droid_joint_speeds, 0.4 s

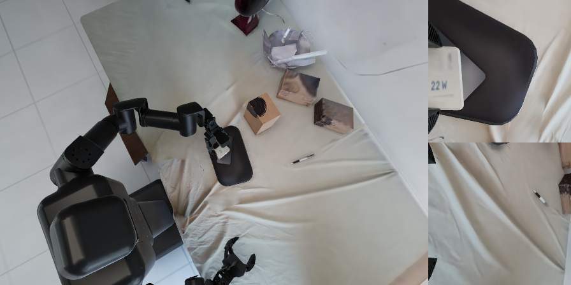R joints 30 -7 -20 -130 2 39 35, 370 -327 143, 79 21 -57, 26 -97 0, 94. L joints -41 37 -48 -94 -6 40 -70, 487 124 149, 4 -49 -87, -100 -10 0, 68. Camera 343 -63 1263, 12 20 -97, 87 -49 0

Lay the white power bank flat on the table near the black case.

[0.00, 0.00, 0.00, 0.00, 0.00, 0.00, 0.00, 0.00, 0.47, 0.01, 0.36, -0.76, 0.04, 1.01, 0.46, 0.42]
